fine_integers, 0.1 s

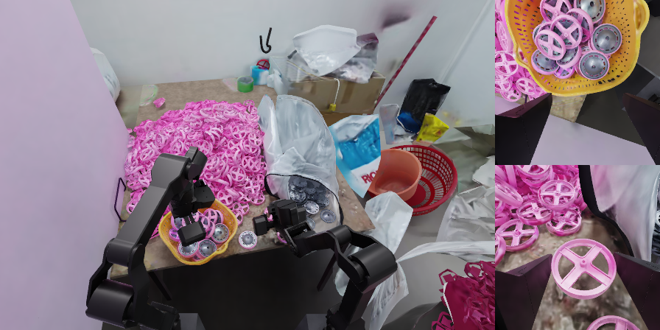R 388 -78 44, 79 23 -56, 29 -96 1, 63. L 247 203 211, 8 15 -99, -87 -48 -14, 75. Camera -124 31 836, 69 -1 -72, 0 -100 2
38801,-7752,4394,-26385,-3965,-14015,6284,24664,20274,21066,-25616,15045,156,7485

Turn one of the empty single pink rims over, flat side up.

39257,-5710,6017,-27189,-4347,-12925,5814,24665,20274,21066,-25613,15038,185,7568
